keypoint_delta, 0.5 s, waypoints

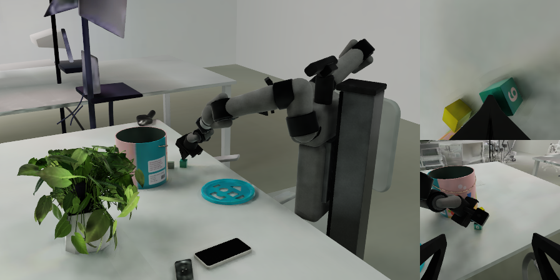R 173 591 2041, -99 15 -4, -4 1 100, 89. L -111 804 1982, -31 83 46, 68 53 -50, 0. Camera 845, 0 34 94, 100 0 0

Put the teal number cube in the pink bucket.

R500500500500500495500501504 L496460473554523479486493511
